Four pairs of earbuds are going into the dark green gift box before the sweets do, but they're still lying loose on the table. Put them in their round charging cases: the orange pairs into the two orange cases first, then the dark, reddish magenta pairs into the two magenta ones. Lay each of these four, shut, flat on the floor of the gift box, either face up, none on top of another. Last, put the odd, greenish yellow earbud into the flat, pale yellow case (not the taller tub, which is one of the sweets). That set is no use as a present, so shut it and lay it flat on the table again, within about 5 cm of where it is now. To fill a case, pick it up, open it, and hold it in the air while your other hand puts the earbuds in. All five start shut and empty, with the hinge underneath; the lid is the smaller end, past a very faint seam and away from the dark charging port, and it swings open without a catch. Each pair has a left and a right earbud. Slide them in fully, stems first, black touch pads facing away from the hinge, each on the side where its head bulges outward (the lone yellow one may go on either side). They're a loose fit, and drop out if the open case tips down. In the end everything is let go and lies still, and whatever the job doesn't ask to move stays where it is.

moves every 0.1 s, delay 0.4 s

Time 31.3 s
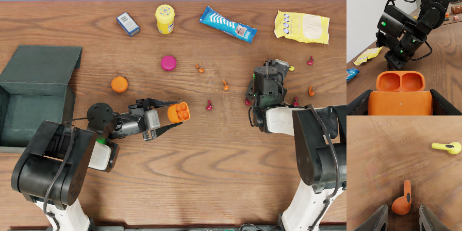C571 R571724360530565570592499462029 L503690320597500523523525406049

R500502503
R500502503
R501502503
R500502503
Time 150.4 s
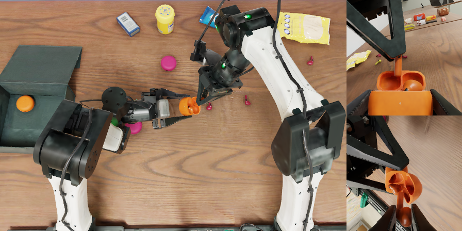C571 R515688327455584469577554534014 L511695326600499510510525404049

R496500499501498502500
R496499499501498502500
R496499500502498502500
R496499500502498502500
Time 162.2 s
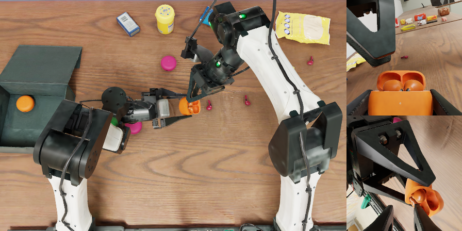C571 R509685328449581471567559545019 L511695326599499510510526404049

R516500500527478497495
R515498499527478498495
R513498499527477500500
R513498499527477501500
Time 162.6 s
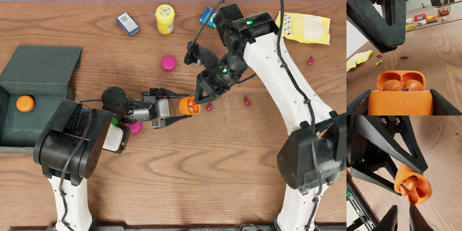C571 R513685327454586478562549561011 L511695326599499510510526404049

R512499499526477503500
R512499499525478504500
R512499500525478507500
R511499500524478509500
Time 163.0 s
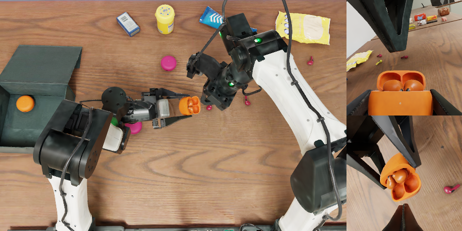C571 R517687327456590493546529584000 L511695326599499510510526404049

R508499499522477511500
R506498498521476513500
R505501499519476515500
R503504499518477516500
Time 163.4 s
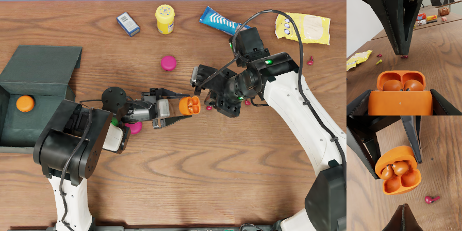C571 R519689327452587506524506597000 L511695326599499510510525404049

R497507499512483515500
R492511499505488514500
R489513500499492513500
R490515501497495512500
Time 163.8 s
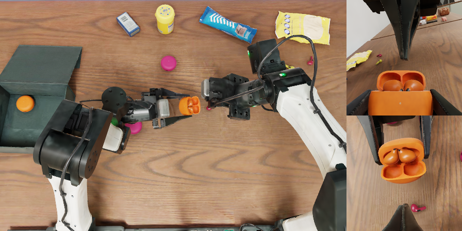C571 R522693327438577512500484599000 L511695326599499510510525404049

R491514502497497512500
R491513502496498512500
R495509500495499509500
R498505499495500506500
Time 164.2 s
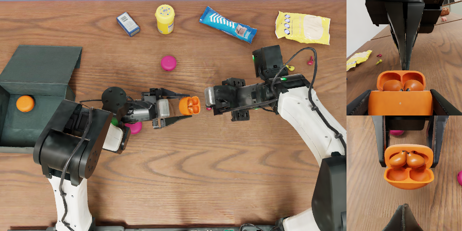C571 R520696327426567509489475596000 L511695326599499510510525404049

R501501501497501504500
R502501502498501503500
R502502502497501502500
R502502502497501501500
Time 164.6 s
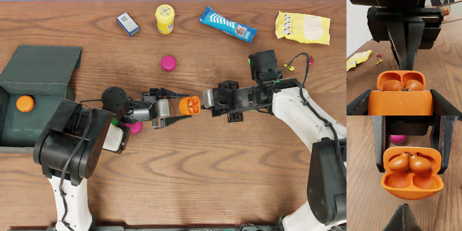C571 R517700327420560506488475596000 L511695326599499510510525404049

R503503502497502501500
R503503502497502501500
R503503502497502501500
R503503502497501501500
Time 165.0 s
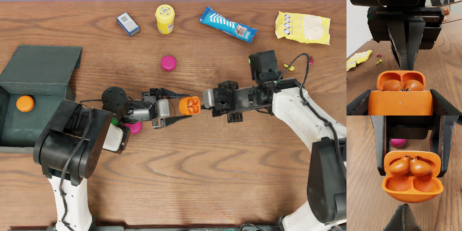C571 R517699327419559506488475596000 L511695326599499510510525404049

R503503502497501501500
R502502502497501501500
R503502503497502501500
R503502503497502501500
R503502503497502501500
R503502503497502501500
R503502502497502501500
R502502502
R501501502
R501501502
R501501502
R501501502
R501501502
R501501502
R501500502
R501499502
R500498502
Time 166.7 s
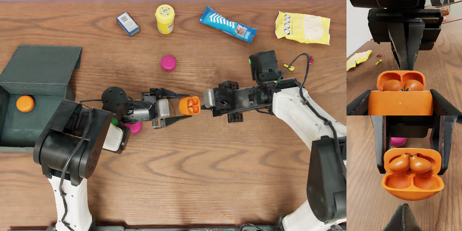C571 R517700327419558505489476596000 L511695326599499510510525404049

R500498502
R500498501
R500498501
R497494501500499503500
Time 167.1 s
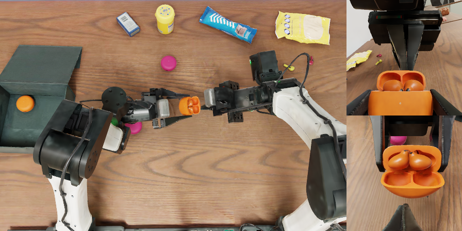C571 R517700327419558505490477597000 L511695326599499510510525404049

R494490500500498506500
R493486499500498509500
R493483498500497511500
R493482498500497512500
R491480496500496513500
R489481495499496512500
R488481494499495512500
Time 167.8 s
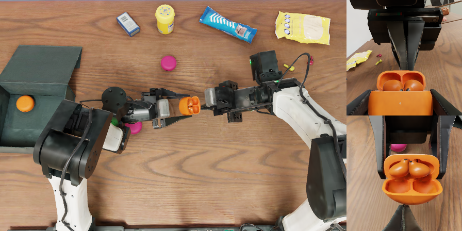C571 R516699327416554504490478597000 L511695326599499510510525404049

R487483495499495510500
R487485496499496509500
R487487497500496507500
R488490497500497505500
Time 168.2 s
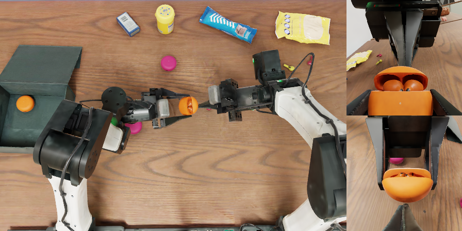C571 R515694326411545502491478597000 L510695326599499510510525404049

R489493497500497503500
R490495496500497502500
R495493495500497503500
R500491495500497505500
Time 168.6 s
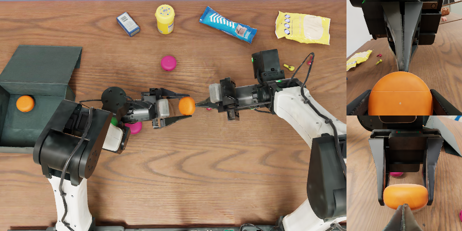C571 R513691326408538500491478597000 L510695326599499510510525404049

R506489496500498507500
R511488498502499508500
R510491500503499506500
R505494499503499503500
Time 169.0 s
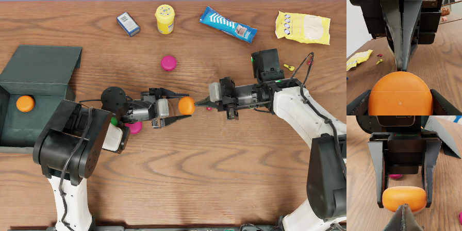C571 R512691326407537500491478597000 L510695327599499511510525404049

R500496499503498502500
R499497500503499501500
R499497500
R499498499
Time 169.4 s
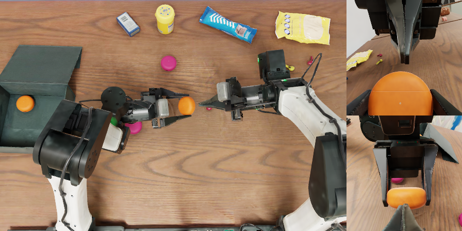C571 R515688325405531499492479597000 L510695327599499511510525404049

R500498499
R500498499
R499498499
R499498499
R500498499
R500498499
R500498499
R500498499
R500498499
R500498500
R500498499
R499498500
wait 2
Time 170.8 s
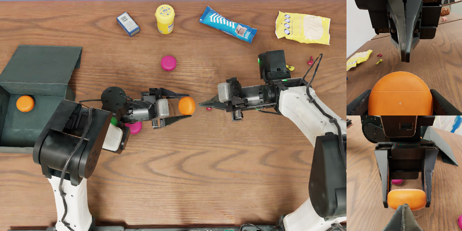C571 R515688325405530498491478597000 L510695326599499510510525404049

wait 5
R511493501502504500500 L484492501500494503490
R522487503503509500500 L468484501499487506490
R532486504503513500500 L445478504501478511490
R534488504501515500500 L428478511503471514490
R522500502497511500500 L420486513502468517490
R511509500493506500500 L419492513502468518490
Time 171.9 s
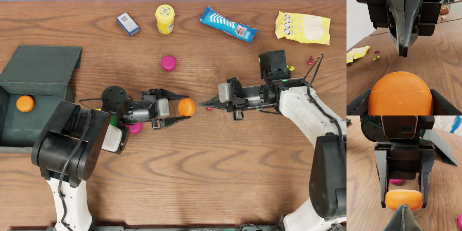C571 R516687325405530500493476597000 L509696325599503512511519402049

R503510499493502500500 L417486520502468518490
R502508500495502499500 L415479526502468518490
R502507500495502499500 L414478527500468518490
R502508500495502499500 L412479525498468517490
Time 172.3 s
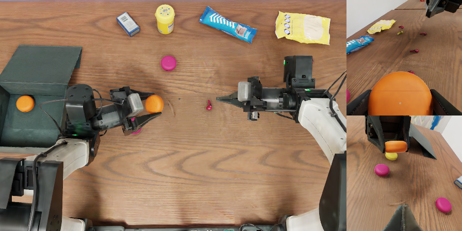C571 R525684327405529514506472596000 L486691327590521539537510408049

R502508500496501499500 L411492519491468515490
R502508500496501499500 L411501517486467512490
R502507500497501499500 L410503517485467510490
R502507500497501499500 L409505515484467508490
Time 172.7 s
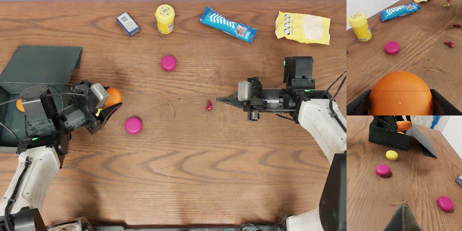C571 R525684327405529514506474596000 L460688331566539564566509425049

R502508500497501499500 L410511513482466506490
R502507500497501499500 L411514512482465503490
R502508500497501499500 L441524504486475501490
R502507500497501499500 L469532496490484499490
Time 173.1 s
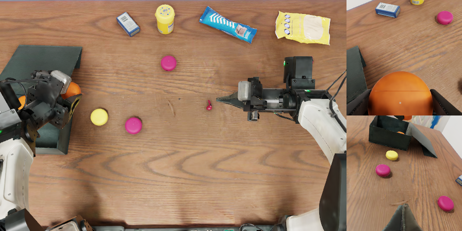C571 R525684327405529514506474596000 L433689335537558573587506450049

R502508500497501499500 L490526493494493498490
R502508500497501499500 L497522492495496497490
R502507500497501499500 L498516493497497497490
R502508500497501499500 L497511496498497498490
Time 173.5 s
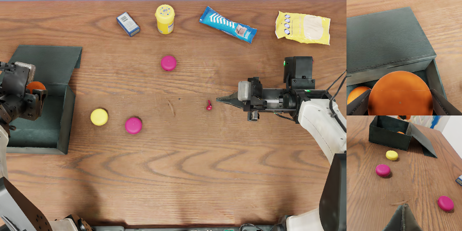C571 R525684327405529514506474596000 L411694337515571569597503476049

R502508500497501499500 L496509497498497498490
R502508500497501499500 L496507498499497498490
R502507500497501499500 L496507498499498498490
R502508500497501499500 L496507498
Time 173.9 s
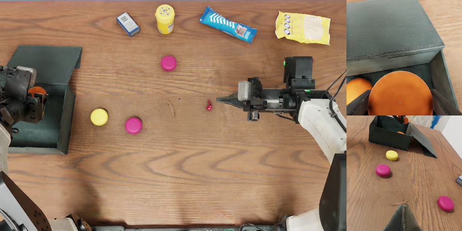C571 R525684327405529514506474596000 L410699336513574566598502479049

R502507500497501499500 L497507498
R502507500497501499500 L496507498
R502507500497501499500 L496507498
R502507500497501499500 L497507498
R502507500497501499500 L497507498
R502507500497501499500 L496507498
R502505500 L496507498
R501503499 L497507498
R500502500 L497507498
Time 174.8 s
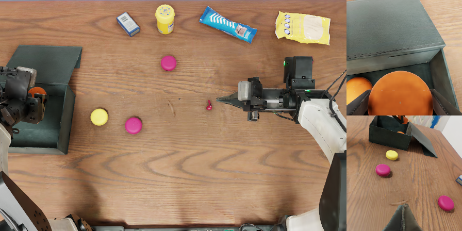C571 R525684327405529514506474596000 L410699336512574566598501480049

L497507498
L496507498
R500502499 L496507498
R500502499 L496507498
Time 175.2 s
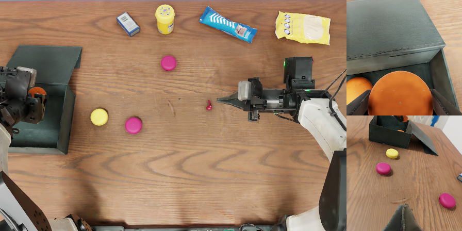C571 R526685327405529514507476597000 L410699336512574566598501480049

L497507498
L497507498
L497506498
L498505498
L498505498
L498505498
L498505498
L498524503
L499542508
L503558508497499498490
L505561507496499497490
L505544504497499498490
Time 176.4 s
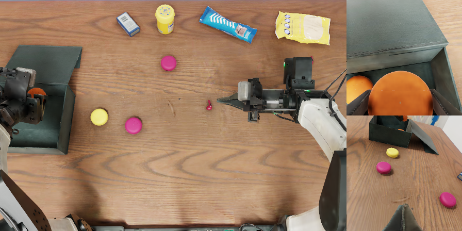C571 R526686327406530514507476597000 L409700336512575566598501481049

L506529501497500498490
L505514501
L504508502
L504506501
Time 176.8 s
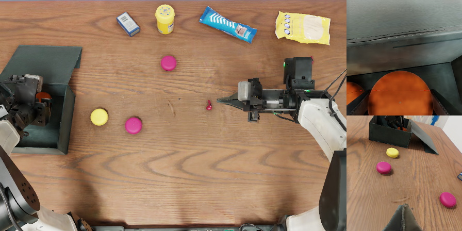C571 R526686327406530514507476597000 L407718339511574567598501482049

L505504500
L504503501
L504502501
L504502501
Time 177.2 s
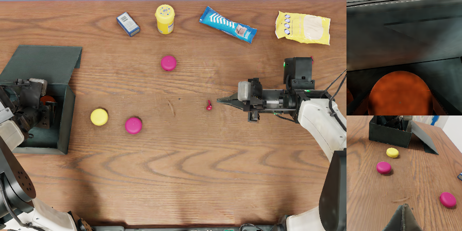C571 R526686327406530514507476597000 L408723339512574566599500483049

L504502501
L504502501
L504502501
L503502501
L502502500
hold
L501500500500500500516
L500500500500500500516
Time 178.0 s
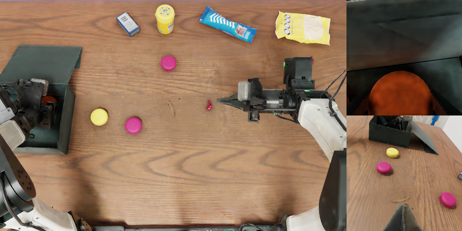C571 R526686327406530514507476597000 L408723339512575565598500482049

L500500500500500500511
hold
hold
hold
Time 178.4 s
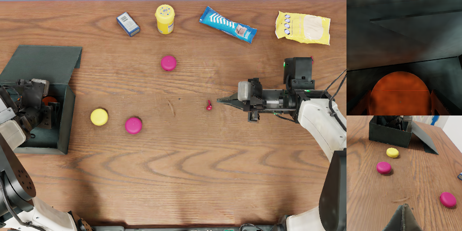C571 R526686327406530514507476597000 L409724339512575565598499482058

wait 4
L499487495502500501500
L497473491503500502500
L492449495506500504500
L485427504510500507500
L484420506510500507500
L486417506510501506500
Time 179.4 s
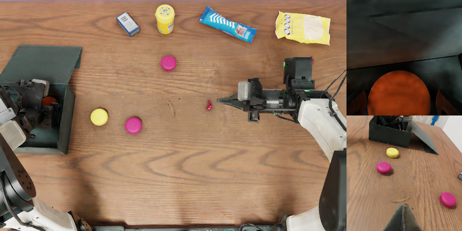C571 R526686327406530514507476597000 L409724338513575564598499482063

L501428502508504505500
L514437499508507505500
L544464488506512502505
L570484479503517500505
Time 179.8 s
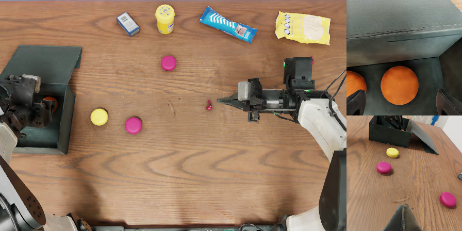C571 R526686327406530514507476597000 L408708336511575565599500484063

L585500474502521498500
L584508474501520498500
L580510478503519498500
L577511482504518498500
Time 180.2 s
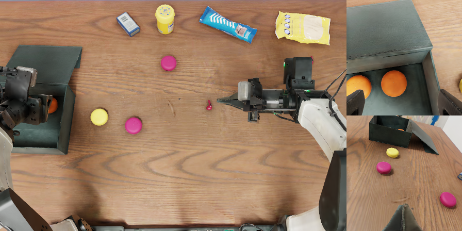C571 R526686327406530514507476597000 L416694333513573567597503478067

L571526485501514498500
L566540487497512498500
L540540493495505499500
L517536499494499500500
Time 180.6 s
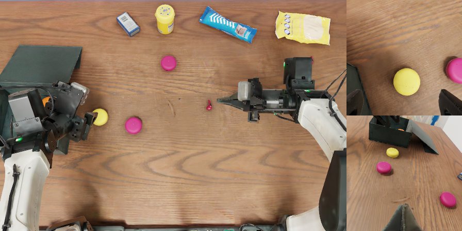C571 R526686327406530514507476597000 L446698325532572562588502453068

L501518503498496501500
L498507501499497501500
L498500500
L498498502
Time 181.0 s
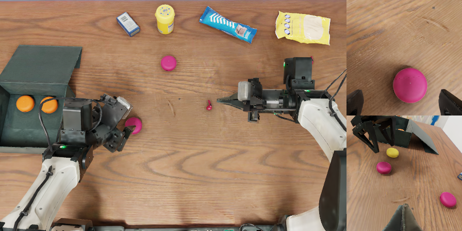C571 R526686327406530514507476597000 L467709322543571556579500439068

L499498501
L499498501
L499498501
L499498501
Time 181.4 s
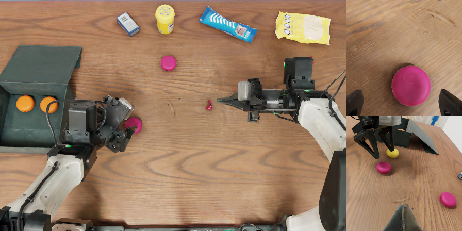C571 R526686327406530514507476597000 L467713322541572555580499440068

L499498501
L499498501
L500498501
L500498501
L500498501
L500498501
L500498501
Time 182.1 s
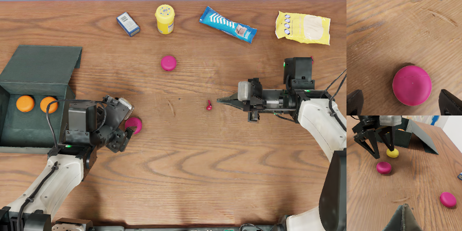C571 R526686327406530514507476597000 L467713322541572556581500441068

L500498501
L500498501
hold
L500498501
L500498501
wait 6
L507510499500496500500
L515521497500492499500
L513534496497492500500
L504544496492493501500
L498537499493494501500
L499529498494496501500
L499520496495498501500
L498514495496499501500
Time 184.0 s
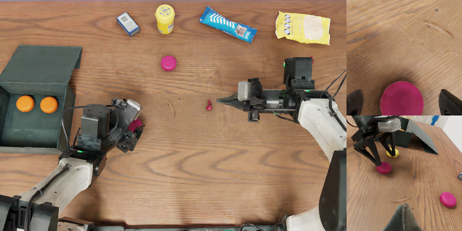C571 R526686327406530514507476597000 L472716324540568561582502443068

L498510495497499501500
L498509495497499501500
L498510494496499501500
L499509494497500501500
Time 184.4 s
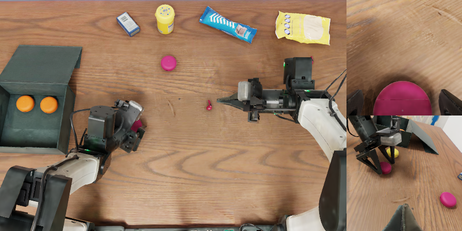C571 R526686327406530514507476597000 L472723325538570560584501446068

L499509494497500501500
L499510494497500501500
L499509494497500501500
L499509494496500501500
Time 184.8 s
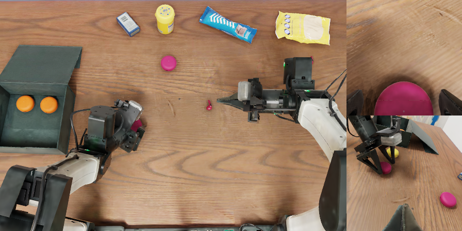C571 R526686327406530514507476597000 L472723325537570561585501447068

L499510494496500501500
L499509495497500501500
L499509494496500501500
L499509494496500501500
L499509495497500501500
L499509495497500501500
L499509494496500501500
L499510494496500501500
L499509495497500501500
L499509494496500501500
L499509494496500501500
L499509495497500501500
L499509495497500501500
L499509494496500501500
L499510494496500501500
L498511493497500501500
L498513491497500501500
L498513491496500501500
L498513491496500501500
L498510493496500501500
L498510493496500501500
L498510494496500501500
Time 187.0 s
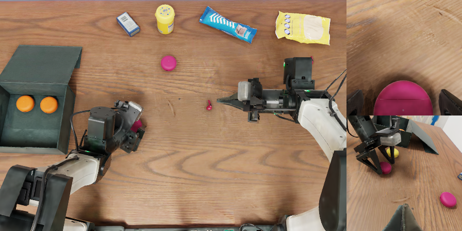C571 R526686327406530514507476597000 L472723325538569561585501447068

L499510494496500501500
L498510494496500501500
L499510494496500501500
L499510494496500501500
L498510494496500501500
L498510494496500501500
L499510494496500501500
L499510494496500501500
L498510494496500501500
L498510494496500501500
L499510494496500501500
L498510494496500501500
L498510494496500501500
L499510494496500501500
L499510494496500501500
L498510494496500501500
L498510494496500501500
L499510494496500501500
L499510494496500501500
L498510494496500501500
L498513492496500501500
L497516490496500501500
L497516490496500501500
L498513491496500501500
L498510493497500501500
L498509494
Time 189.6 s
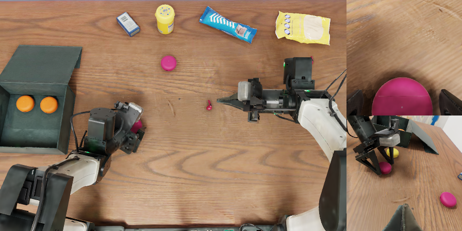C571 R526686327406530514507476597000 L472724324537570561585501447068

L498509494497500501500
L498509494497500501500
L498509494497500501500
L498509494497500501500
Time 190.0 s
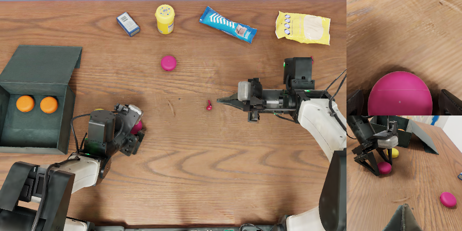C571 R526686327406530514507476597000 L472725323537570561585501447068

L498509494497500501500
L498509494497500501500
L499508495
L499507495497500501500
L499507495497500501500
L499507495497500501500
L498507495497500501492
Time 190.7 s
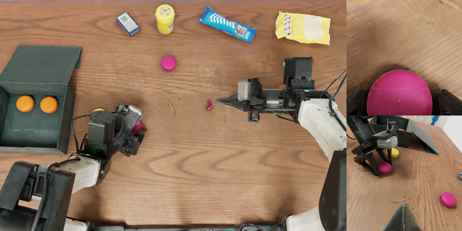C571 R526686327406530514507476597000 L472725323537570561585501447068

L499507495497500501492
L499507495497500501484
L499507495497500501484
L499507494497500501484
L499507494497500501484
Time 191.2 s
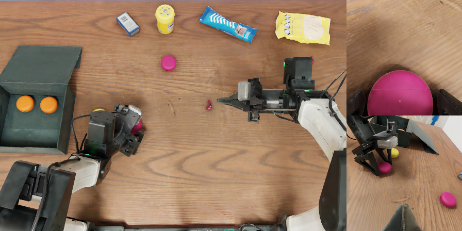C571 R526686327406530514507476597000 L472725323537570561585501447063

L499507494497500501492
L499507494497500501492
L505479505503502499492
L511451516509504497490
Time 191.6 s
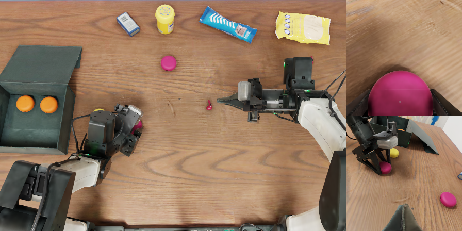C571 R526686327406530514507476597000 L471725323537570561585501447049

L518443512517514494490
L525440511526523491490
L532452501526530489490
L534466491522533488490
